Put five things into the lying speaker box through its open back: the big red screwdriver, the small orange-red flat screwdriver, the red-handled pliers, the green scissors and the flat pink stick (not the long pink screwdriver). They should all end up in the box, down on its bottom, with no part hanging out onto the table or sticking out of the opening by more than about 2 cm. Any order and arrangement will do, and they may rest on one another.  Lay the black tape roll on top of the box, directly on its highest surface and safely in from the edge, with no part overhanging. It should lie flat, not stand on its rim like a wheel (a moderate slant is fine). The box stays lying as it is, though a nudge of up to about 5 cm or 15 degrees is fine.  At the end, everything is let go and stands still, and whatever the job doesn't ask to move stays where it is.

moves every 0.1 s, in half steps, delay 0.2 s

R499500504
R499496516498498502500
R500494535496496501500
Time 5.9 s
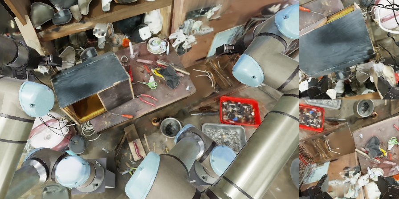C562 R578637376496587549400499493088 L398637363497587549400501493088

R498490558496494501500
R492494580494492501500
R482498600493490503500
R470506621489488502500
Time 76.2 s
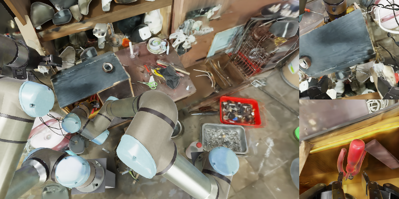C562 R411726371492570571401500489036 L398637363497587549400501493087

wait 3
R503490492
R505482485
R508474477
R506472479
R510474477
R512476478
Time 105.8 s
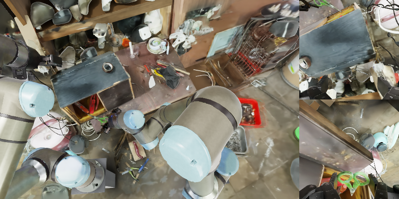C562 R435722337440575528458500409059 L398637363497587549400501493087

R469504515500526498490
R476504512500520500490
R476504512500520500490
R476506512500522500490
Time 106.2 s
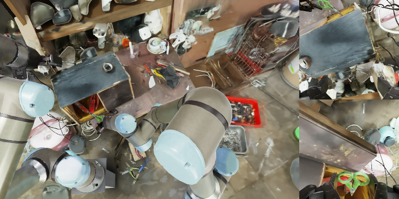C562 R430722340445575536446500416059 L398637363497587549400501493087

R469504513500526500490
R477504512500520500490
R478504510500520500490
R476506512498522498490
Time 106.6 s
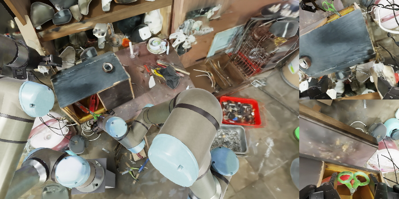C562 R426722342450575543434500424059 L398637363497587549400501493087

R469506513498526500490
R476504512500520500490
R477506514500518500490
R477506516500516498490
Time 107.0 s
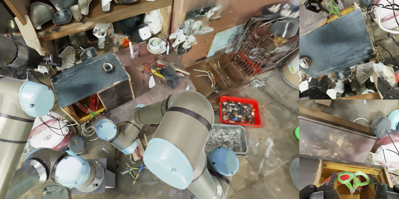C562 R421723344457576549425500434059 L398637363497587549400501493087

R474506520500518500490
R477506516500516500490
R478506520500514500490
R480506523500510500490
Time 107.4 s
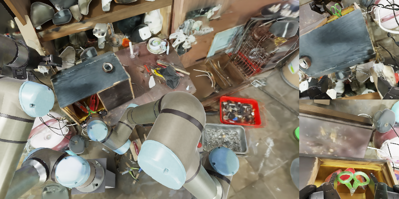C562 R417723347463576554418500443059 L398637363497587549400501493087

R481506525500508500490
R482508523500506500490
R483508525
R485508528
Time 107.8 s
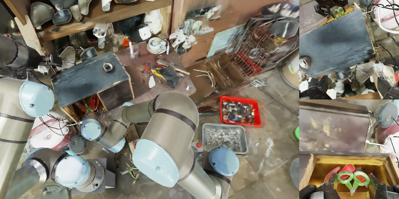C562 R413724351466575556414500448059 L398637363497587549400501493087

R486506530
R485506528
R485510528
R485512528
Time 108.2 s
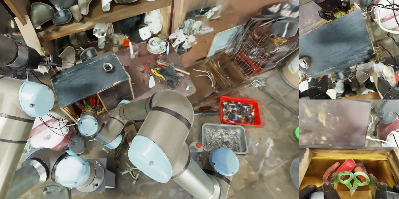C562 R409725356466575557414500449059 L398637363497587549400501493087

R488512524
R490512521
R491516519
R496512513500500498514
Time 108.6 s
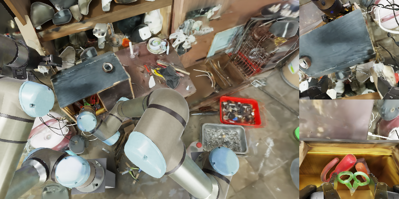C562 R407726360466575557414500449059 L398637363497587549400501493087

R497506506500500500513
R502502500500500500513
R500502500500500500508
hold
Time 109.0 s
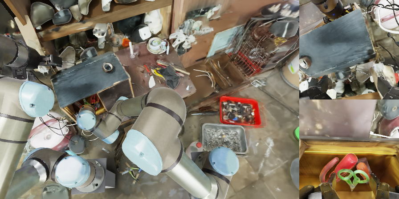C562 R406728362467575557414500449068 L398637363497587549400501493087

hold
hold
hold
hold
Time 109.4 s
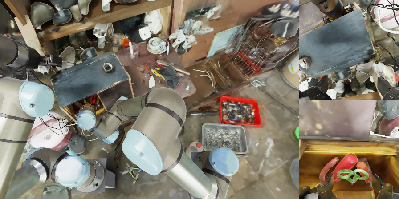C562 R406728362467576557414500449071 L398637363497587549400501493087

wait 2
R503490494
R508482487
R512474480
R509476481
R510478479
R512480478
R515478474
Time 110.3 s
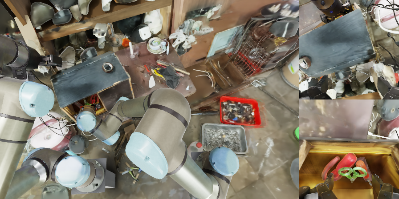C562 R408725359467576557414500449071 L398637363497587549400501493087

R512480480
R512480480
R512482478
R513480474
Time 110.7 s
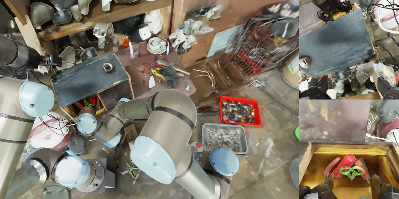C562 R410721356467576557414500449071 L398637363497587549400501493087

R512482478
R512482480
R514482478
R513480474
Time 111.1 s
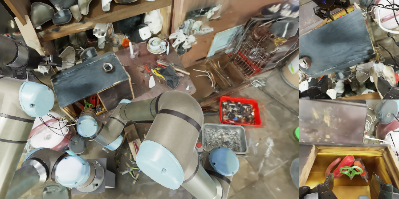C562 R412718352467576557414500449071 L398637363497587549400501493087

R512482478
R512482478
R514480478
R515478474
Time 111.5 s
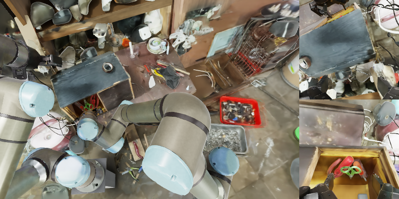C562 R415715348467576557414500449071 L398637363497587549400501493087

R512482480
R512484478500500500506
R512482478500500500506
R515480474500500500506
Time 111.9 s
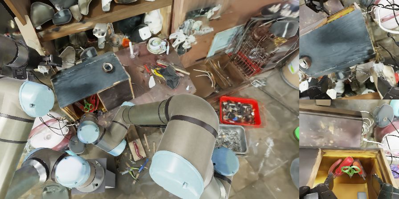C562 R417713344467576557414500449071 L398637363497587549400501493087

R512482480
R512484478500500500510
R512482478500500500509
R515480474500500500509
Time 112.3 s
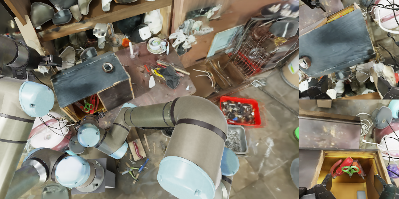C562 R419709340467576557414501449078 L398637363497587549400501493087

R514482478
R508490487
R503496494
hold
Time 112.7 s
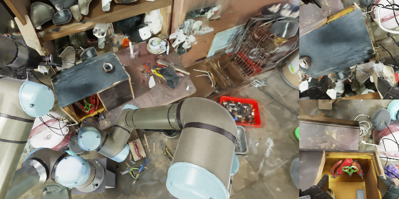C562 R421707337467576557414501449087 L398637363497587549400501493087

hold
hold
hold
hold
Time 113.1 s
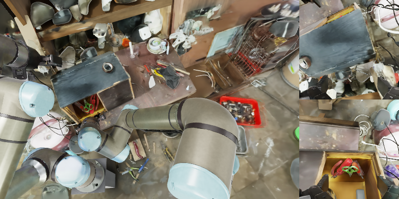C562 R421707336467576557414501449087 L398637363497587549400501493087

hold
hold
hold
hold
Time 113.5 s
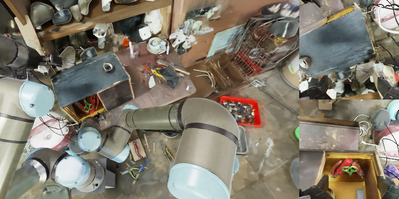C562 R421706336467576557414501449087 L398637363497587549400501493087

hold
hold
hold
hold
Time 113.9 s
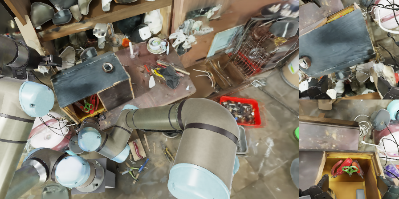C562 R421706336467576557414501449087 L398637363497587549400501493087

done
